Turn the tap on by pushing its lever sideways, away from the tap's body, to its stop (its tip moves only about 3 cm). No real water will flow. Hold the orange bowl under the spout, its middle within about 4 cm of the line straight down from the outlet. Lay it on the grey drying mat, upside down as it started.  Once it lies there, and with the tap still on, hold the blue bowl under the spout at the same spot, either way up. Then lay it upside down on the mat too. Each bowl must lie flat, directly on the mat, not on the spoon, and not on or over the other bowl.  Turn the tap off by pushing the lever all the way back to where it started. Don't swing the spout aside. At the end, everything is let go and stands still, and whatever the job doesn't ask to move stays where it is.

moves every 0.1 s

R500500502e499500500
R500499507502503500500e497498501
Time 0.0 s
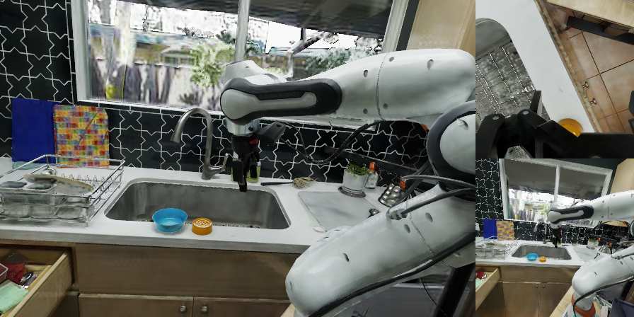C516 R517574430521597509464517408088e586509337

R499497516505506500500e493497503
R498495528509510499500e489494505
R498492541514514499500e483492508
R497489551517518499500e478489512
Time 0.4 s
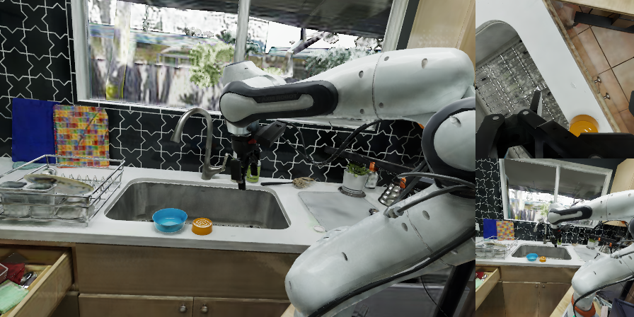C516 R517573436522596515455523414088e585508338

R496487560520521499500e473487515
R494485567522523500500e468486519
R493483573524524501500e465485522
R491482578525524502500e462485526
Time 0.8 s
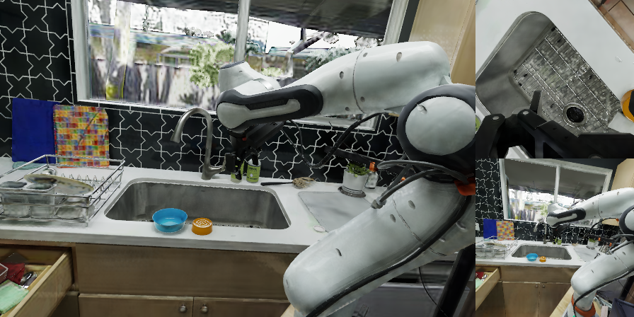C516 R516570453525592530438539432088e578505342

R490481581527524503500e460486529
R488481584528524504500e459487532
R486482585528523506500e458489535
R484484585528522508500e459491538
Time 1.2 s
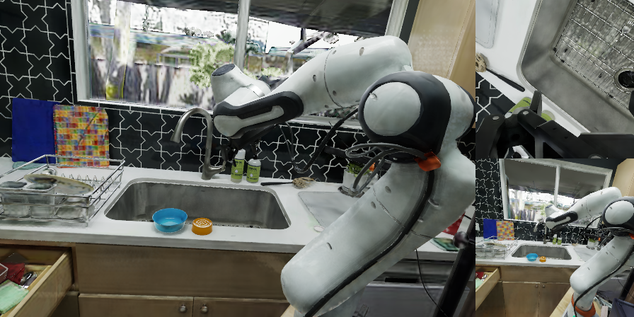C516 R514566476529583547422549461088e569502349

R482487585528520510500e460493541
R480490584527518512500e462496543
R478493581526515514500e464498544
R477496578524513515500e466501545
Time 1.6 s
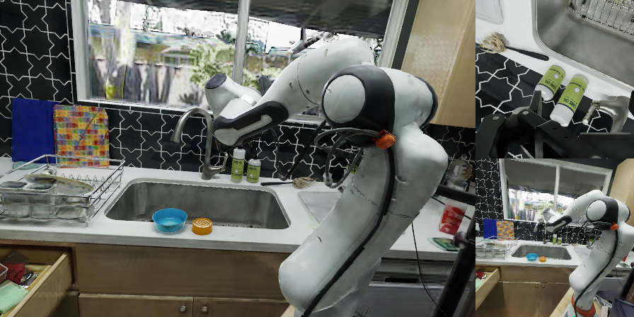C516 R509564498529572563411545488088e559501360

R477500574523511516500e468503545
R476504569521509516500e471505546
R476508564518507517500e474507545
R476512559516505517500e477509544
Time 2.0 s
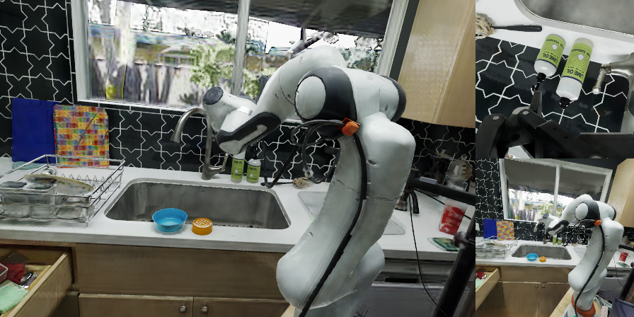C516 R504566514524564573405532503088e552501370

R477514554513504517500e480510542
R478515548512503517500e483511540
R480516543510502516500e485511537
R482515537508501514500e488511533
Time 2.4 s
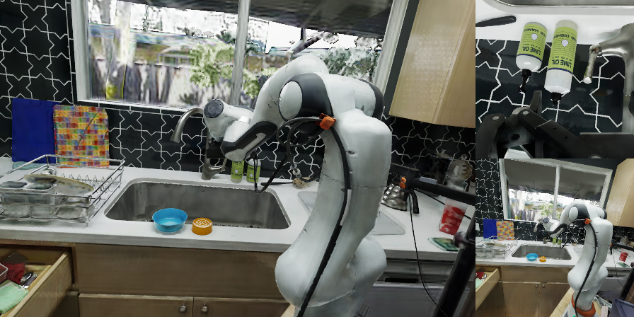C516 R498572527516559579401513510088e547504381

R485514532506501513500e491510530
R486512527505500511500e493509525
R488508521504500509500e495508520
R491504516503499506500e496506515
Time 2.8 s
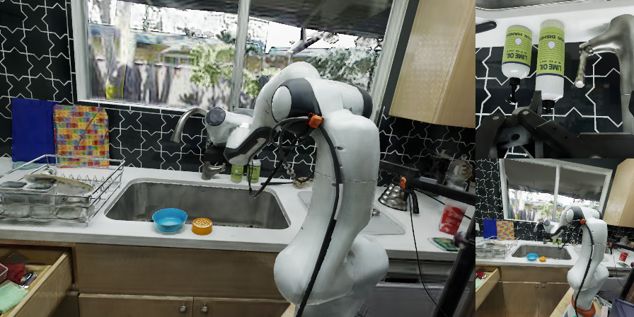C516 R495578533511558581401503512088e545506387

R493500512503499503500e498504510
R495496509502499502500
R496495507
R496495506
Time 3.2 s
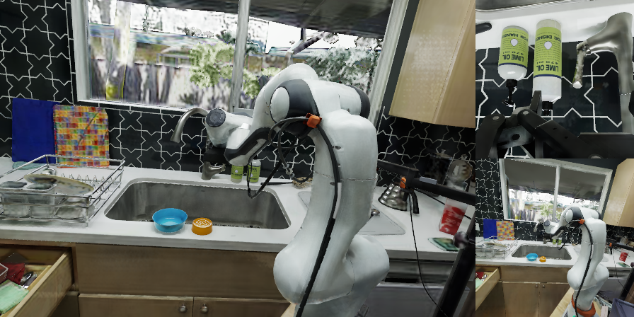C516 R494578534510557581401501512088e545507388

R497496506
R497498505
R498499504
R499500503
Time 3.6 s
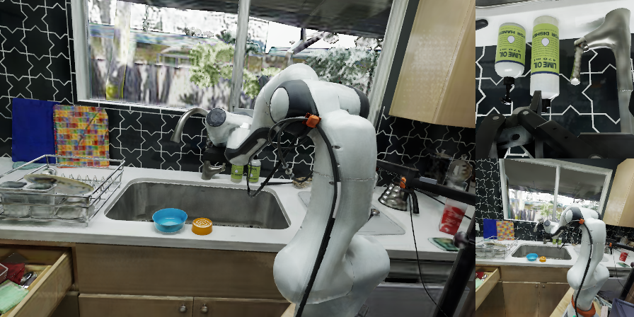C516 R494577536509556582401500511088e545507389

hold
hold
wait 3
R504505512
R507511526500501500500
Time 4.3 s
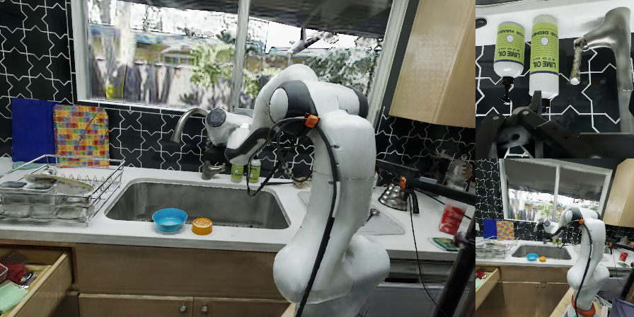C516 R494577536509556582401500511088e545507390

R509515534
R509519543
R509521547500501499500
R508519546
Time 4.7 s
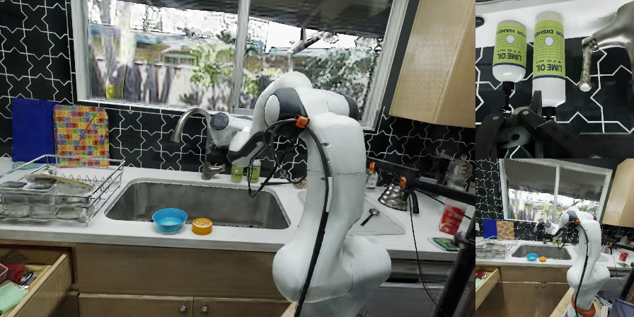C516 R497583547511557582401499513088e543512399

R507518547
R507517548501500499500
R507515546
R512514540
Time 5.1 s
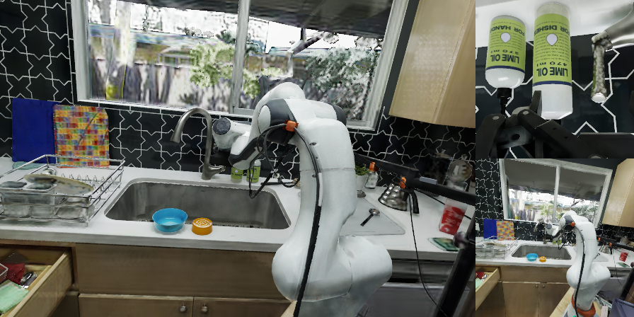C516 R500588559512556582401499515088e542518408

R515512533
R516509526
R513505518
R511502512
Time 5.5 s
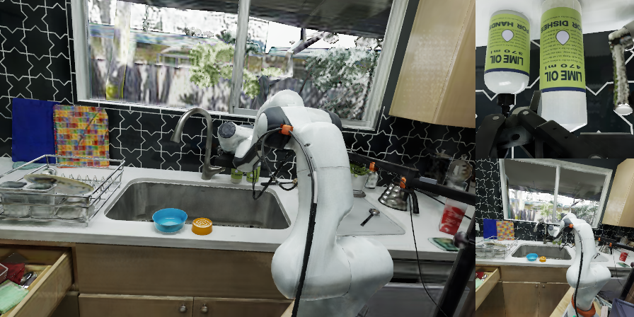C516 R505591566511556582401498515088e542523414

R510501507
R510500505
R511500504
R511501504
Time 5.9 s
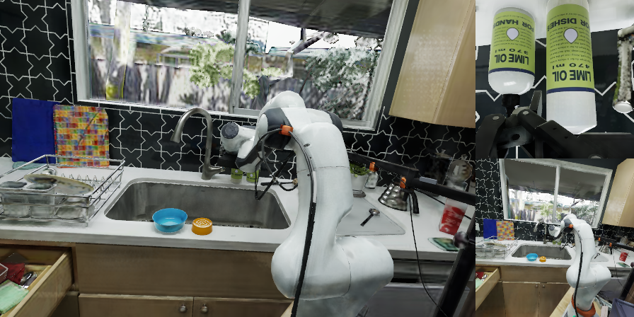C516 R508592567511556582401498515088e543523415

R511501503
R511502503
R508501502
R505501501
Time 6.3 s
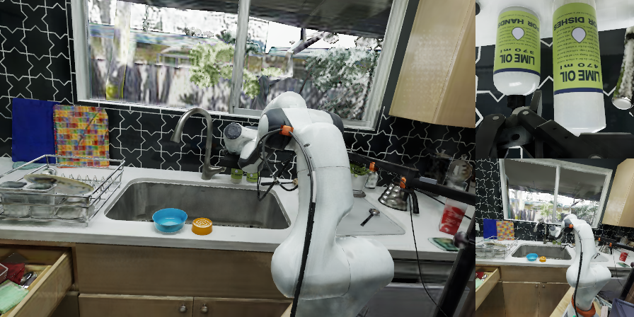C516 R510592568511556582401498514088e544524415

R505500501
R505500501
R505500501
R505500501
R505501501
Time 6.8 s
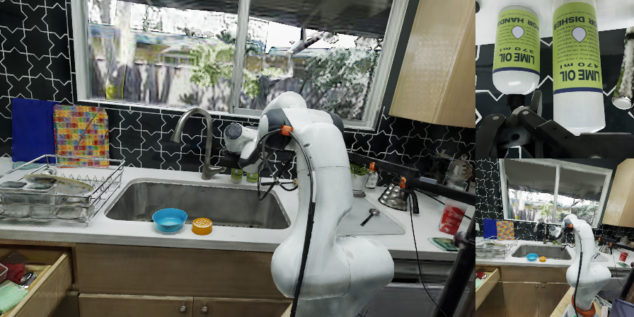C516 R510592568510556582401499513088e544524415

R505501501
R505501500
R505501500
R504501500
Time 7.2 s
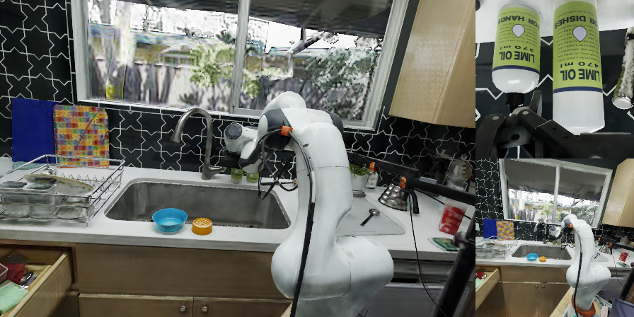C516 R510592568510556583401500512088e544524415

R504501500
R504501500
R504501500
R503501498e500499499
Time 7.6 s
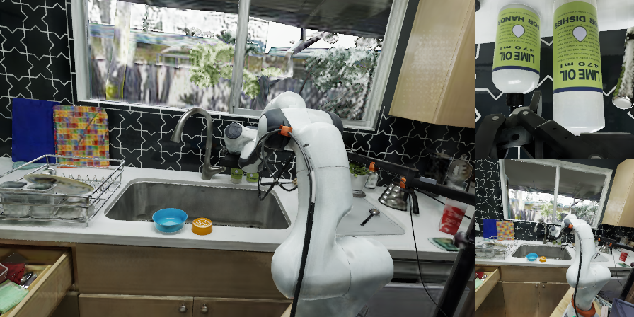C516 R510592568510556582401499513088e544524415

R498501493498501499500e499496495
R491501484496499498500e498492490
R482501472494497498500e497486483
R472502457491494497500e496479474
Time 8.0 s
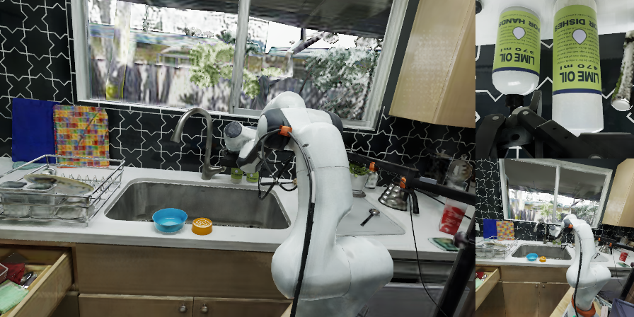C516 R509593567510558581401501512088e543523414

R461501440489491497500e496472463
R454498425487489496500e497466454
R451497412486486496500e500462445
R453499401485485496500e504460439
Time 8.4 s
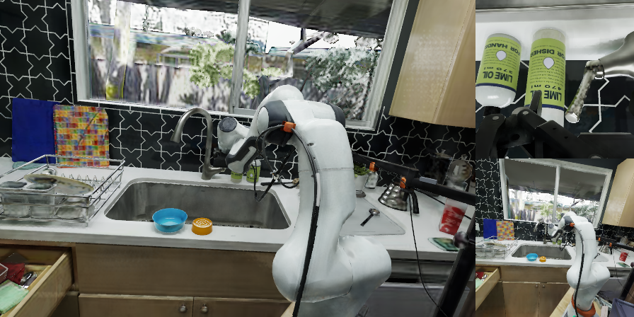C516 R497594552504567574400505501088e542517406

R456503391484483496500e508460434
R460507383483481495500e512462430
R464510377483480495500e516465427
R468512372484478495500e521468426
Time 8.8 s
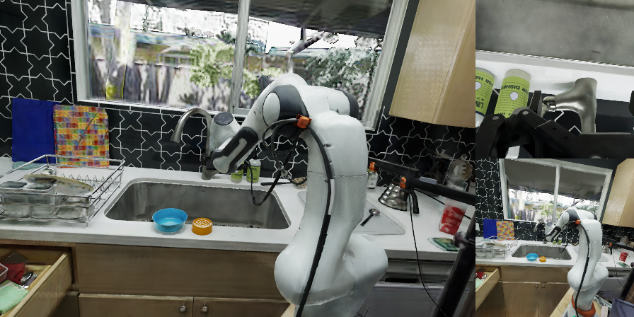C516 R487597530496577564401507485088e542510394

R480508401489484497500e519476441
R486509401490483497500e522480442
R490512400489482497500e525483442
R490517390488479497500e528485439
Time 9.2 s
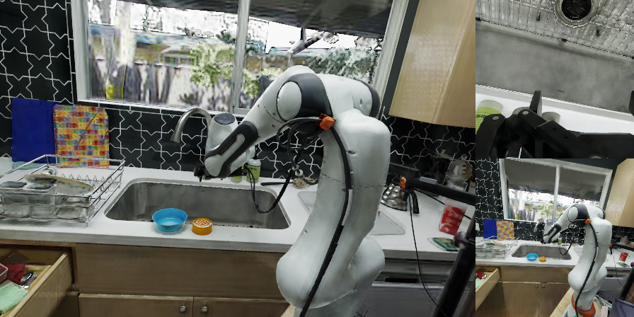C516 R482602501487585551406506466088e547504379

R491519385489478497500e532488436
R495519386490479498500e535490437
R501518393491480498500e536494440
R505516403493481499500e536497444
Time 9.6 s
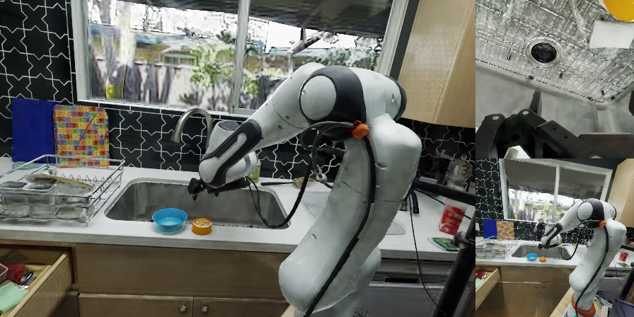C516 R480610474480591537414503448088e554501366

R507514415494483499500e534499450
R507511428496486499500e530501457
R506508441498488499500e526502464
R503503456499491500500e520502471
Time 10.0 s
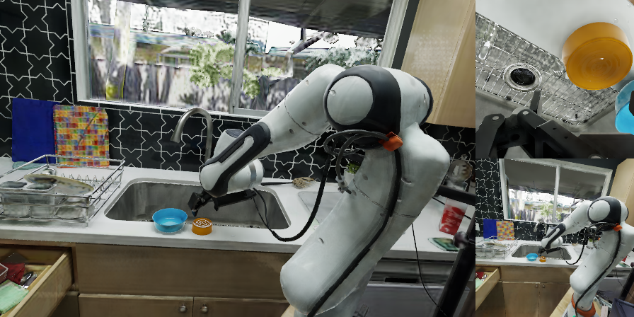C516 R483615457477593529421500438088e560501358

R501499470500494500500e515502478
R498496480501496500500
R497495485501497500500
R495495487
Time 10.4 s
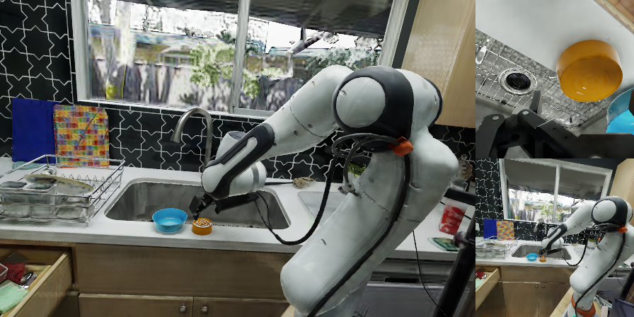C516 R484616454476593528423499436088e562501355

R495495487
R495495487
R496495489
R498496492
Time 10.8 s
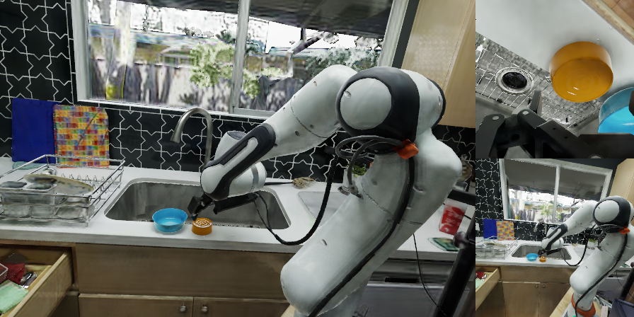C516 R483615451476593528424500435088e563501354

R500497495
hold
hold
R500501502
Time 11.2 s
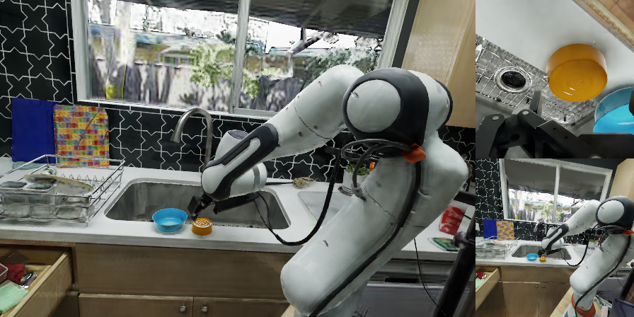C516 R483614450475593528425500434088e564501352

R499502502
R499502502
R499502502
R499502502
R499502502
R499502502
R499501502
R499500503
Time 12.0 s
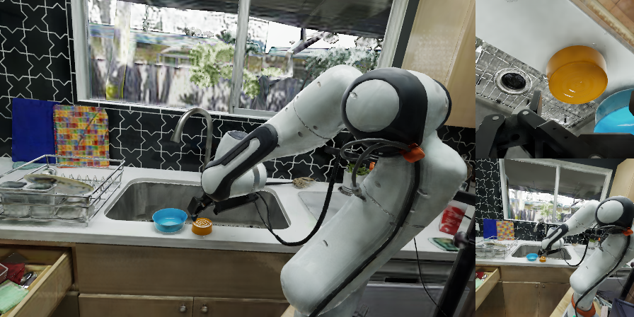C516 R483615450476593528424500435088e564501352

R499499503
R499499503
R499498503
R498506505
R497512506
R497517506
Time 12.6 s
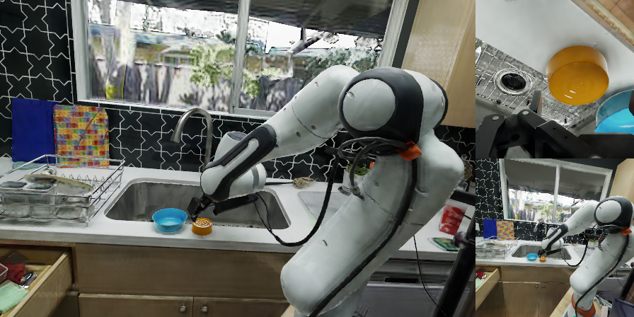C516 R483616450476593528424500435088e563501354

R497518506
R497517506
R497514505
R497511505
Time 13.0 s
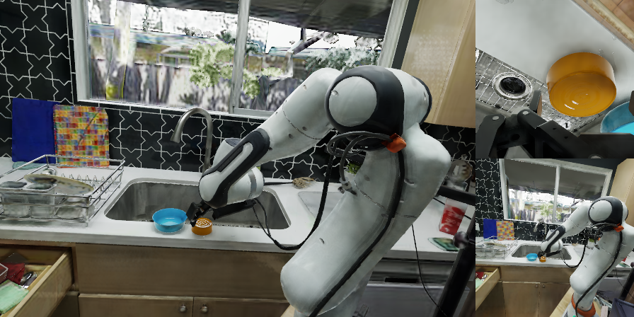C516 R482621451476593528424500435088e559501358

R497510505
R497509505
R498507504
R498504503
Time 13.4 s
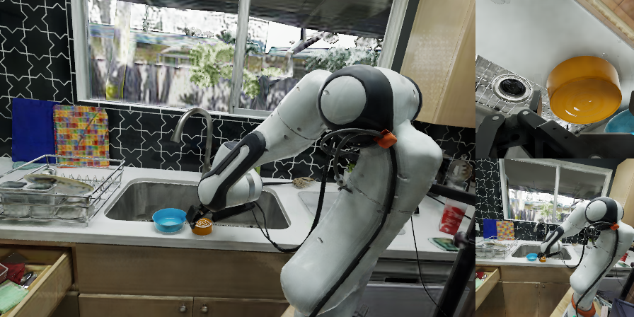C516 R482624452476593528424500435088e557501360

R498502502
R499500502
R499499502
R499499502
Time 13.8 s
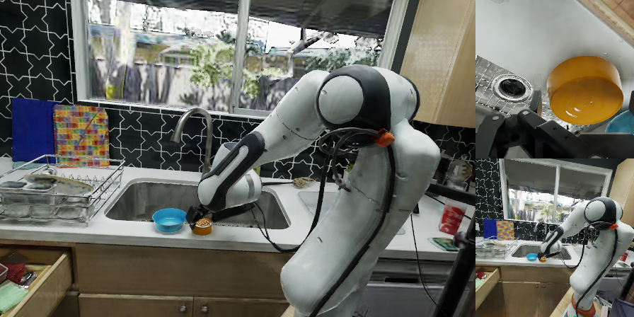C516 R482624452476593528424500435088e557501361

hold
hold
hold
hold
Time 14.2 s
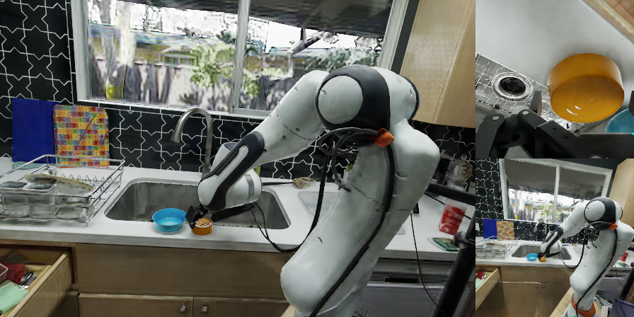C516 R482624453476593528424500435088e557501361

hold
hold
hold
hold
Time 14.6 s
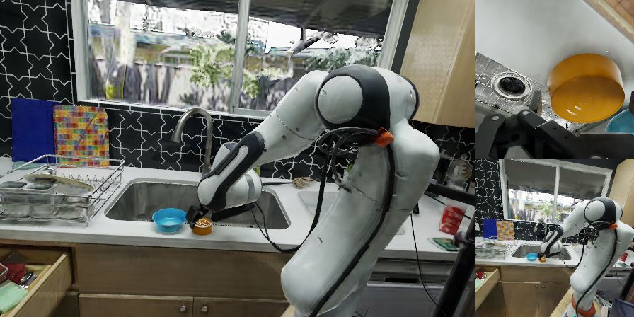C516 R481624453475593528424500435088e557501361

R500500499500500500460
R500500499500500500460
R500500499500500500460
R501500499500500500460
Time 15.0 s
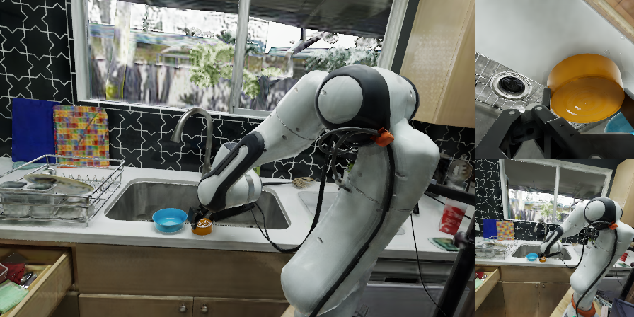C516 R481624453475593528424500435070e557501361

R501500499500500500460
R501500499500500500460
R501500499500500500460
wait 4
R501479509501502500490
R502457518502503500490
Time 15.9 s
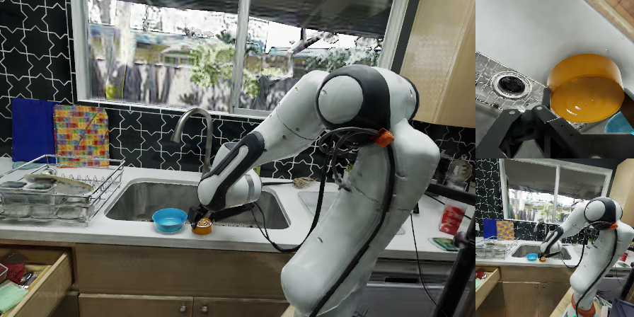C516 R481623453475593529424500435070e557501361

R494454531504507501490
R488459539505510501490
R483471542506513500490
R484486533504511498490
